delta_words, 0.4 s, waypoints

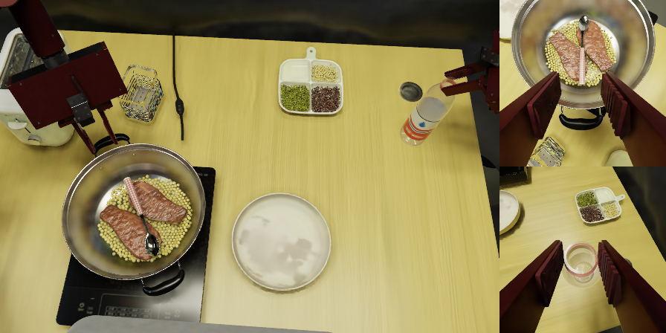R 390 668 475, -63 75 21, 32 0 95, 30. L -271 679 354, 23 87 -45, -89 0 -46, 35. Camera 903, 0 91 41, 100 0 0

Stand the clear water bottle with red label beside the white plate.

R left 68 up 13 near 135 ccw 8 close 1 L close 1
